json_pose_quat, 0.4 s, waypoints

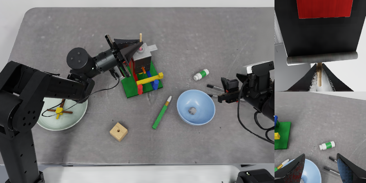R 287 -261 220, 79 20 -57, 25 -97 0, 45. L 414 3 226, 41 -88 21, 91 42 0, 5. Camera -9 14 713, 46 -1 -89, -1 -100 0
{"right": {"position": [0.287, -0.261, 0.220], "rotation": [0.057, -0.879, -0.113, -0.459], "gripper": 0.045}, "left": {"position": [0.414, 0.003, 0.226], "rotation": [0.658, 0.337, 0.528, -0.418], "gripper": 0.005}}

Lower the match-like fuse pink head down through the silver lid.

{"right": {"position": [0.287, -0.260, 0.220], "gripper": 0.046}, "left": {"position": [0.414, 0.003, 0.223], "rotation": [0.657, 0.336, 0.530, -0.418], "gripper": 0.000}}
